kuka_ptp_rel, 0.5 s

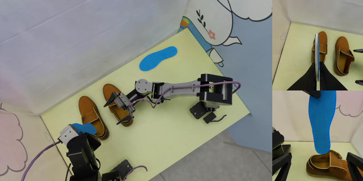R joints 46 103 52 47 -44 -2, 244 114 224, 0 100 -6, 100 0 -3, 89. L joints -23 63 83 -75 -14 -26, 240 249 321, 61 -1 -79, 9 -99 8, 4. Camera 160 53 1051, 13 -10 -99, -60 -80 0

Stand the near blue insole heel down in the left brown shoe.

R: PTP_REL {A1 -0.02, A2 -0.22, A3 -0.04, A4 0.08, A5 -0.06, A6 0.01}
R: GRIP(89.4)
L: PTP_REL {A1 -0.29, A2 -0.04, A3 -0.04, A4 -0.07, A5 -0.21, A6 -0.23}
L: GRIP(0.0)
